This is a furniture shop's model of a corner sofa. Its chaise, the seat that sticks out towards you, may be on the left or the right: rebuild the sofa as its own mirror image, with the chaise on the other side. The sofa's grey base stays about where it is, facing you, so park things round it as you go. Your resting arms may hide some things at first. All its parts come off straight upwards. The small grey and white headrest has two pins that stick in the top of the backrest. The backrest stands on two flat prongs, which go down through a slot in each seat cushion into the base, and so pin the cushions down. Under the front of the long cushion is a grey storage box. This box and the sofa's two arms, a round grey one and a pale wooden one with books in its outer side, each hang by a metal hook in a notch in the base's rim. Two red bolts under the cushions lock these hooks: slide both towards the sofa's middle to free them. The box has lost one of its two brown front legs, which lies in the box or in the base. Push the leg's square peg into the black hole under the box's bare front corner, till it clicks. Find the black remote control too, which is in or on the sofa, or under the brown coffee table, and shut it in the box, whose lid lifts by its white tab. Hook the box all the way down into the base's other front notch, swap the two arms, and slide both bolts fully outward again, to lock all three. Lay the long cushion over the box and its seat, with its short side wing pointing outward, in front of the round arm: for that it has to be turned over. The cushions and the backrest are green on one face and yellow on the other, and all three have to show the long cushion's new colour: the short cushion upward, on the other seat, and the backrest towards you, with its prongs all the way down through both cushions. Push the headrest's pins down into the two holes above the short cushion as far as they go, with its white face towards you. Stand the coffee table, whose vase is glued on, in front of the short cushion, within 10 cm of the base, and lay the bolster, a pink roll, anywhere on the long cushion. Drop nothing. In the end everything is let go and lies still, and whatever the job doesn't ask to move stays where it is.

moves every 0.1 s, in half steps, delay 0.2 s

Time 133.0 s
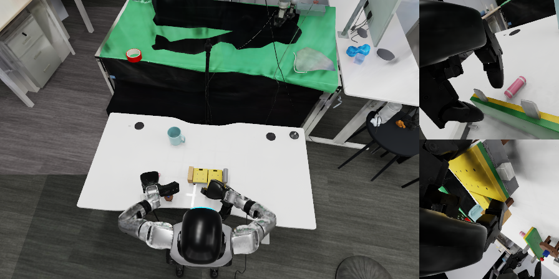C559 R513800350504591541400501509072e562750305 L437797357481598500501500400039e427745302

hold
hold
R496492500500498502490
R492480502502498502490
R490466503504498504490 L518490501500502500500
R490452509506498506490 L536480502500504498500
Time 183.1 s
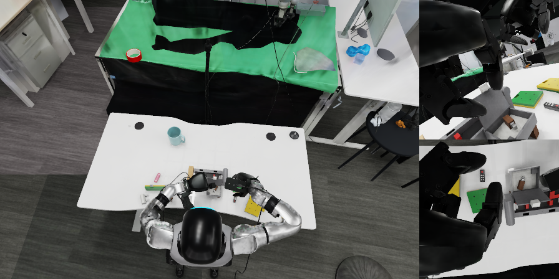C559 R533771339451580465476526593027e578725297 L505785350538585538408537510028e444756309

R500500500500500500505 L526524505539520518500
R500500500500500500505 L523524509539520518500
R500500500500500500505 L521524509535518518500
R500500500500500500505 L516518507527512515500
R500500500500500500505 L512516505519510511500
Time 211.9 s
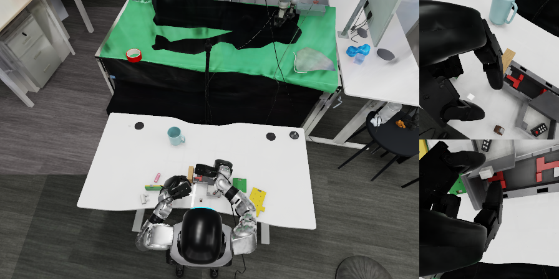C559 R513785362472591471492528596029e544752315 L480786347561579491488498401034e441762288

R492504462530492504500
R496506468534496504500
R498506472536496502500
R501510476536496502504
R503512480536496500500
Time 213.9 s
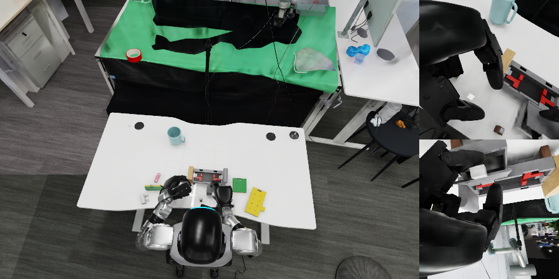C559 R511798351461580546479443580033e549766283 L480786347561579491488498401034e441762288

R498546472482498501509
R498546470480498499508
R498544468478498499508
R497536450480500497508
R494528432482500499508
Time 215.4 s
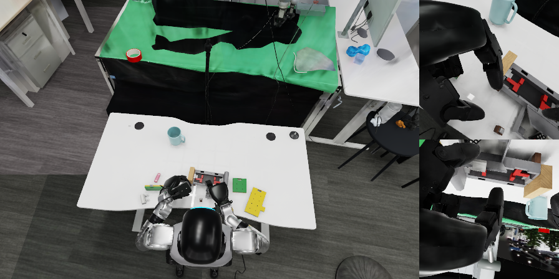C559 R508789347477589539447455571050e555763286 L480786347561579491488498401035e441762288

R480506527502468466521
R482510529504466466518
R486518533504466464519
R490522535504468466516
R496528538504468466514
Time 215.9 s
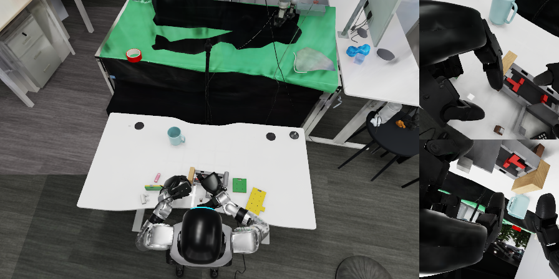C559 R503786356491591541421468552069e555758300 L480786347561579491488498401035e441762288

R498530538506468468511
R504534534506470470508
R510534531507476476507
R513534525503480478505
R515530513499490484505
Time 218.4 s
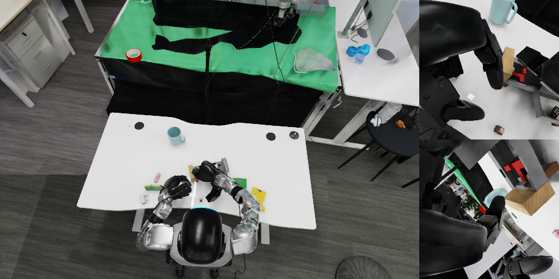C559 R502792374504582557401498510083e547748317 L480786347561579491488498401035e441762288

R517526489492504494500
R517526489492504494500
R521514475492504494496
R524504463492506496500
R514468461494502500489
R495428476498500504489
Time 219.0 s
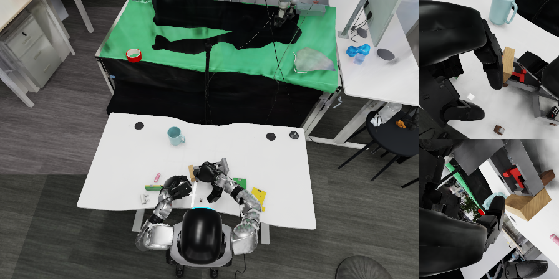C559 R505793372508583555401502513083e549748317 L480786347561579491488498401035e441762288

R493438486487512511492
R496464494477522515500
R504482500469532518492
R510486503467536520493
R512488505467536520489
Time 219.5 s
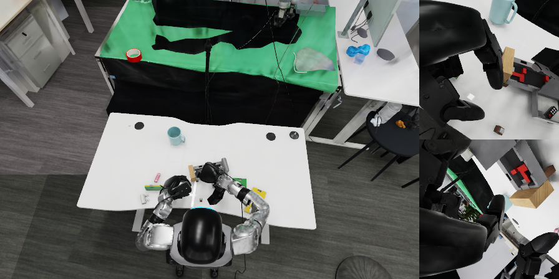C559 R507785367511587547402501520073e556746314 L480786347561579491488498401035e441762288

R512488507467538520491
R517492509467538518489
R521492511467540518492
R521494513467540518489
R519492513469538520492
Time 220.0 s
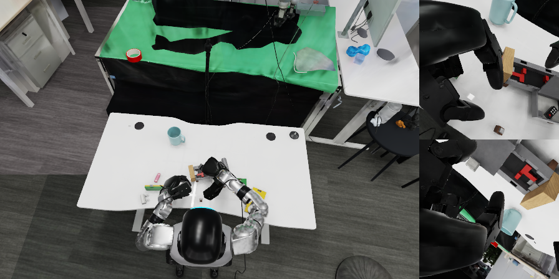C559 R509783368510596526409498542060e555747315 L480786347561579491488498401035e441762288

R521492513469538520489
R521492513469538518492
R519492513469538518489
R519494515469540518492
R519498513469540518494
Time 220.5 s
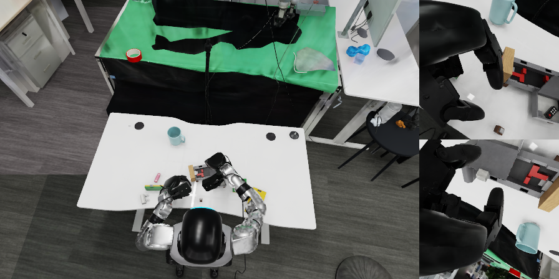C559 R514782371502600499426502567045e552746316 L480786347561579491488498401035e441762288

R519500513471538518500
R512500507479526513500
R510500507479526513500
R510500507477530513500
R513502509473536516500
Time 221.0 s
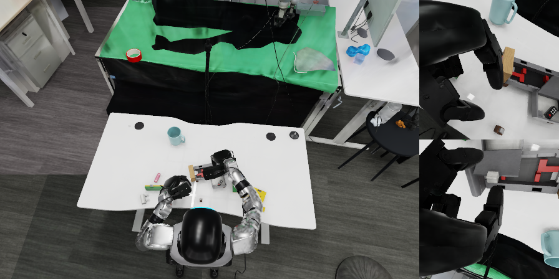C559 R517782373491598481444511582039e549745318 L480786347561579491488498401035e441762288

R515506509473536516500
R510506507479526513500
R506502504488514509500
R502500500494506504500
hold
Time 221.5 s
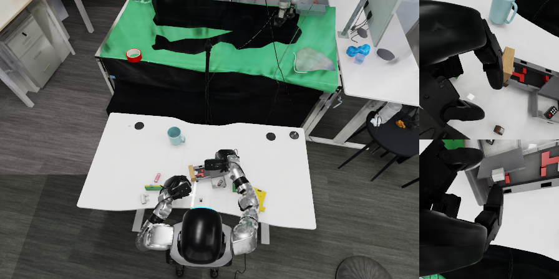C559 R520783374477592469462521590039e546744321 L480786347561579491488498401035e441762288

hold
R496498500
R498498500
R498498500
hold
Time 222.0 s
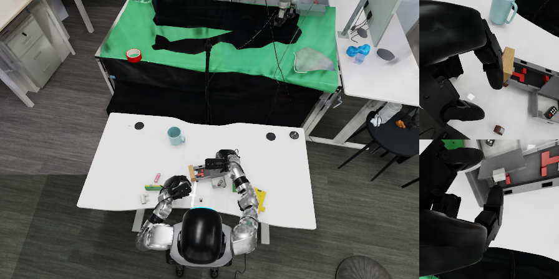C559 R520783374476591468463522590039e545744321 L480786347561579491488498401035e441762288

hold
R490506505508500496500
R480512509514500493500
R484522509514500493493
R496534502506500494493
R504528500502502494487
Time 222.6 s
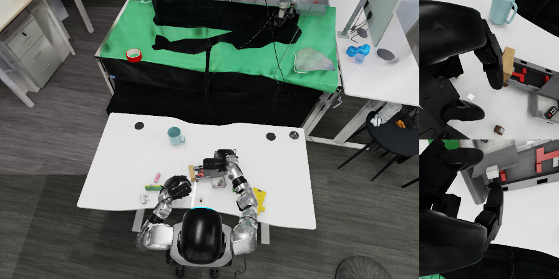C559 R517783375476593472463518591038e544744321 L480786347561579491488498401035e441762288

R506518498500500496489
R504510498500500496493
R504508496
R504508498
R504508498
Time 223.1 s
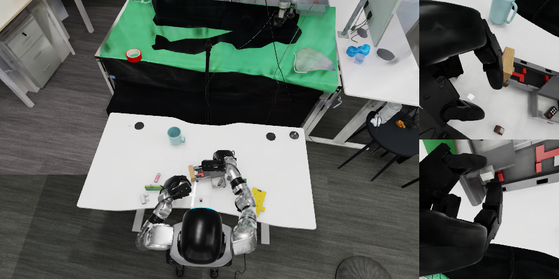C559 R516786376476594474464517592025e543745321 L480786347561579491488498401035e441762288

R502506498
R501504482508494504500
R500502468515490509500
R498496464523490513500
R496490472527494513500
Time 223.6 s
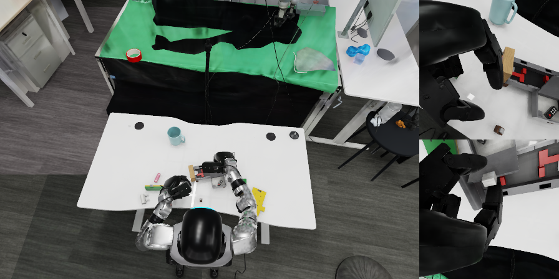C559 R518789373477594474463516592025e545747319 L480786347561579491488498401035e441762288

R501492476527496513500
R503494478529496512500
R503498480529496512500
R503500480529494514500
R505506482529494514504
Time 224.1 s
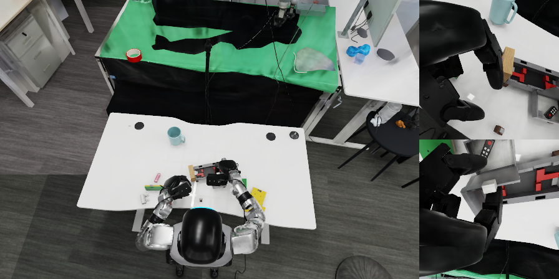C559 R519790366471595489459498591025e554755308 L480786347561579491488498401035e441762288

R505510482527494513500
R503512484527494513505
R503516484527494513500
R503520486527494515505
R505526486527494515505
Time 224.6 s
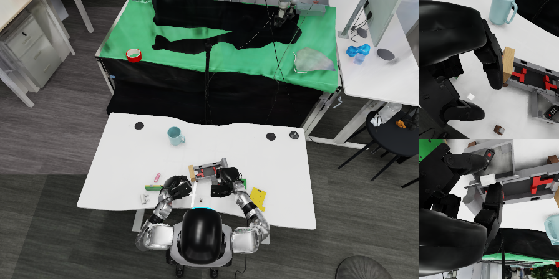C559 R520794361462592506456476587025e557758299 L480786347561579491488498401035e441762288

R499522488525494515508
R493520486523492515508
R489518489519492511512
R489520489513494509511
R494528492504496504513
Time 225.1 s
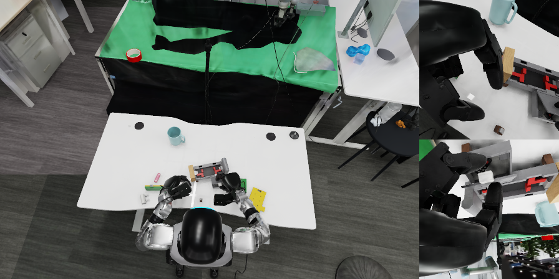C559 R519797359452585522455455577028e557760295 L480786347561579491488498401035e441762288

R496532498502500502512
R496524500502498502511
R498516498504498504509
R500516494500498500507
R504520492496500498506
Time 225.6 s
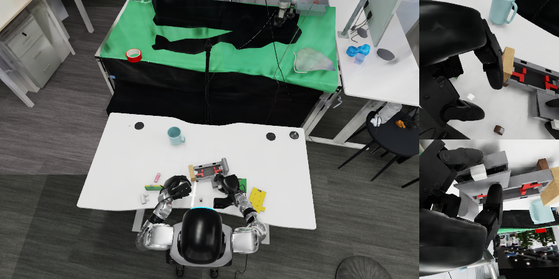C559 R517801359449582527455448573037e554761297 L480786347561579491488498401035e441762288

R502518492494500498505
R502516492494502498505
R505512480494502498505
R506508468496502498505
R508494461496500498505
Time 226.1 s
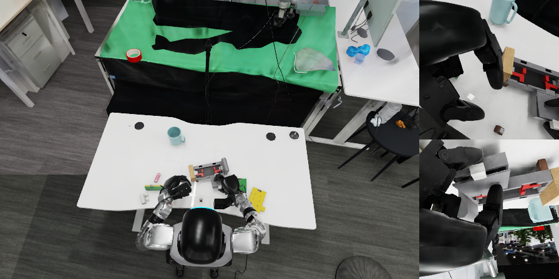C559 R517802359448581528455446571039e554760298 L480786347561579491488498401035e441762288

R506474464
R503462474
R499456484
R500474492
R502488496
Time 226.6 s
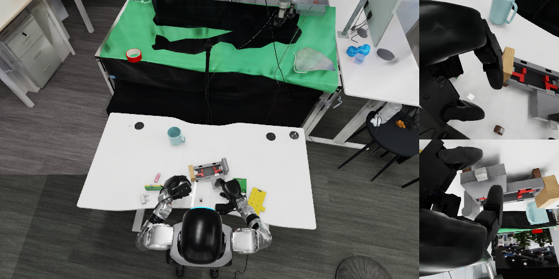C559 R519799352450583526453449572040e559761290 L480786347561579491488498401035e441762288

hold
R504500498
R504500498
R504502498
hold
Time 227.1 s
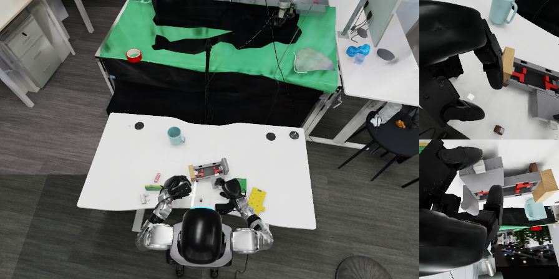C559 R518796352449582526453448571040e560760289 L480786347561579491488498401035e441762288

hold
hold
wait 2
R502500500505490490505
R504500502511482479505
R502498502516472471512
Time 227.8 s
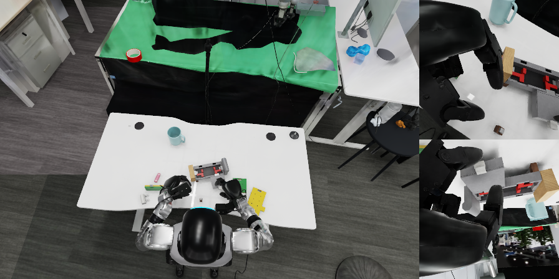C559 R519796352449582526454448572040e560760289 L480786347561579491488498401035e441762288

R498500500516470469512
R500502502516470469519
R502502502516470469516
R502502504516468469522
R502502504516468469518
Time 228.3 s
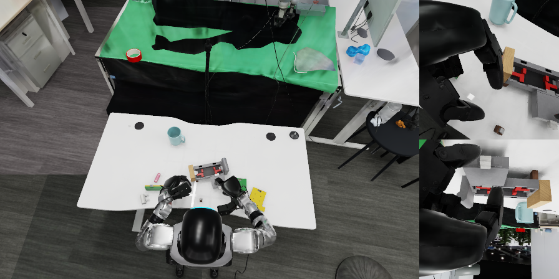C559 R520796353461588527433453557048e562757293 L480786347561579491488498401035e441762288

R502502506516468471523
R504504508516470471519
R504506508516470471523
R507504510518470471519
R505504510518468471521
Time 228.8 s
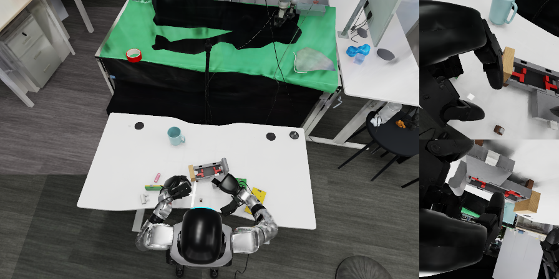C559 R521796354474591531413464533068e564753298 L480786347561579491488498401035e441762288

R505504510518468471517
R503506512518468471515
R501508512516470471511
R501508512518470471509
R497506510518470471507
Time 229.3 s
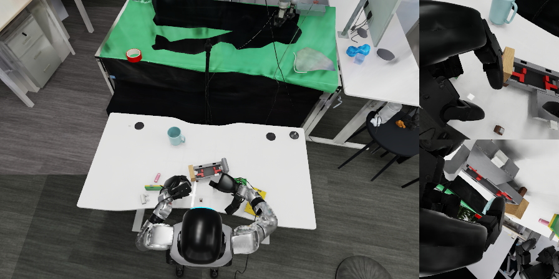C559 R521796357484591539402480508086e563750304 L480786347561579491488498401035e441762288

R497506512516472473506
R493506514517474477505
R495506514515478481505
R499504512509488487505
R503500510506494494505
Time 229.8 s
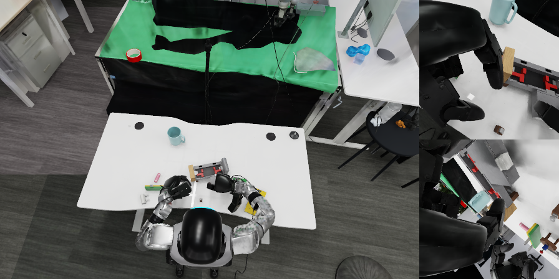C559 R519797359492588547401498485089e561748309 L480786347561579491488498401035e441762288

R502496508
R502494508
R500494508
R500494508
R502498506
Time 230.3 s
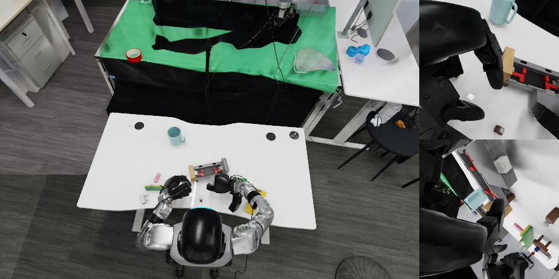C559 R519798359493587549402502481089e560748310 L480786347561579491488498401035e441762288

hold
hold
hold
hold
R500512500
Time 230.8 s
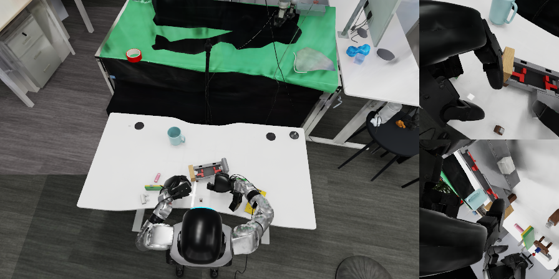C559 R519798360493587550402503481089e559747311 L480786347561579491488498401035e441763288

R500522500
R502528500
R506522498
R506520496
R504520496
R502522496
